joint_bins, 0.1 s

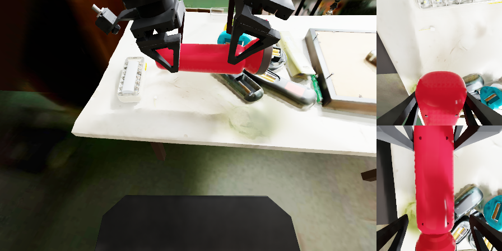R joints -114 32 111 -106 -103 17 61, 499 -53 144, 3 28 -96, 100 -8 1, 84. L joints 106 -31 -107 102 -83 26 64, 501 54 111, -3 -25 -97, 100 -7 -1, 56. Torso joints 280. Base. Camera 218 26 326, 51 0 -86, 0 -100 0

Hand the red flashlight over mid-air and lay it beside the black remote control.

130 128 128 127 130 127 127 216 128 128 128 128 128 128 128 41 128 128 128 128
